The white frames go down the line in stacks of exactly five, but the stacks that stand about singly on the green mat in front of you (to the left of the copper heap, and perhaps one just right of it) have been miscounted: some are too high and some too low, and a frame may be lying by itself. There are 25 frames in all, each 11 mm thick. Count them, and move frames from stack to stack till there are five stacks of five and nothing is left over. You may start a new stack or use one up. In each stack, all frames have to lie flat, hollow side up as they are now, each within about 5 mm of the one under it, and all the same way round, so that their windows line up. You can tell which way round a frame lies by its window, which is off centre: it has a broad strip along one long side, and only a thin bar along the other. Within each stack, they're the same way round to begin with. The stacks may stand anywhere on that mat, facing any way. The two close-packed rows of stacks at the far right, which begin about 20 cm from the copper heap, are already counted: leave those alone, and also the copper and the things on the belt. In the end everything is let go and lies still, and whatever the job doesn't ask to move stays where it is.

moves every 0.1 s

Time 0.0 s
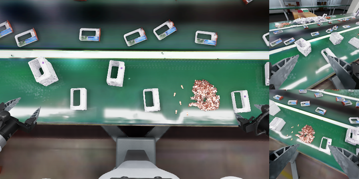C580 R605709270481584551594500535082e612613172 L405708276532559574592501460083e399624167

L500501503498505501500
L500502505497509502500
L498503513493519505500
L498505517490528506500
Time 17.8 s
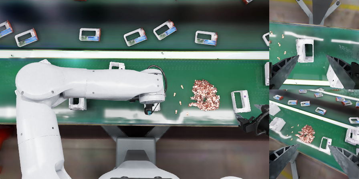C580 R605709270481584551594500535082e612613172 L515732284500600501400500493081e441643278

L528508499e531497507
L513510499e517494504
L500507503
L500502501
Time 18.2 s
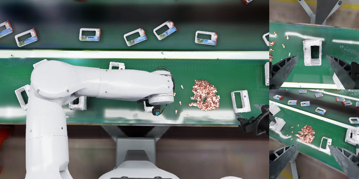C580 R605709270481584551594500535082e612613172 L521735283500600500400500493081e449643279

hold
hold
L500506501
L500513501
L500517500
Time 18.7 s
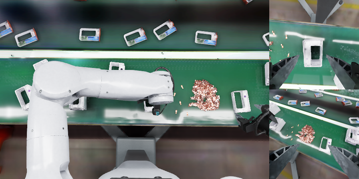C580 R605709270481584551594500535082e612613172 L521738284500600500400500493081e449644279

L500517499
L500510499500499500470
L499503499500499500470
L500500500500500500483
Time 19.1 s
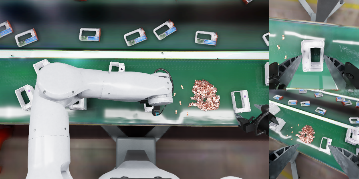C580 R605709270481584551594500535082e612613172 L521742284500600500400500492063e450646279

L500499500500500500489
L500492500500500500489
L500485500500500500489
L501480501
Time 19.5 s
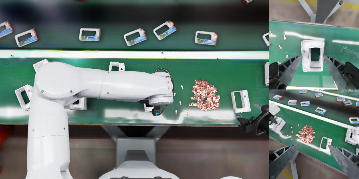C580 R605709270481584551594500535082e612613172 L521739283500600500400500492063e450644279

L501480501e499482503
L501487501e500486502
L499495503
hold
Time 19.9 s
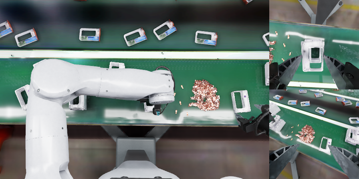C580 R605709270481584551594500535082e612613172 L521734284500600500400500492063e449641280

hold
L492498499
L484497499500499500490
L466495500500497500490
L450493501500495500490
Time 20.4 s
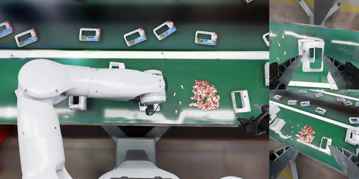C580 R605709270481584551594500535082e612613172 L511733283500600500401500489063e440638278

L437492501500494500490
L432491501500494500490
L430493500500494500490e442481470
L430495500500494500490e445483464
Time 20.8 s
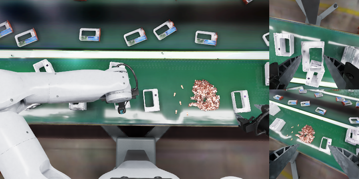C580 R605709270481584551594500535082e612613172 L484730284500600500402500482063e417632268

L429497500500494501490
L430498500500493500490
L430498499500493500490
L430498499501492500490
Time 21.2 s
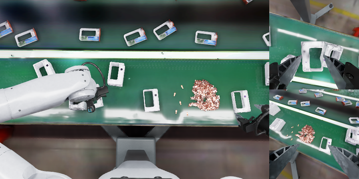C580 R605709270481584551594500535082e612613172 L456730285500600500403500475063e398629250

L430499499501492500490
L430499498500493500490
L429499500500493500490
L430498501500492500490
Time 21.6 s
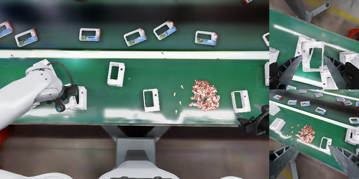C580 R605709270481584551594500535082e612613172 L428729285500600499405500467063e387630230

L430498500501492500490
L429499500501492500490
L429499500500492500490
L429498501501493501490
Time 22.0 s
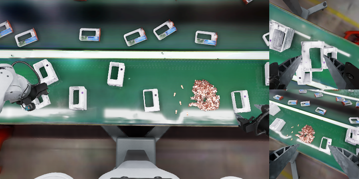C580 R605709270481584551594500535082e612613172 L399729286500600499409500459063e385632218

L440501501501494501490
L451506500500494500490
L471511500500496500490
L487514499
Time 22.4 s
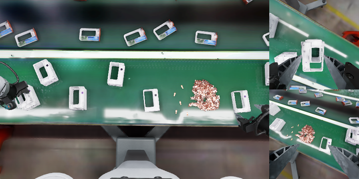C580 R605709270481584551594500535082e612613172 L383732287500600501411501454063e385632216

L498509499
L499503498
hold
hold
L499507500
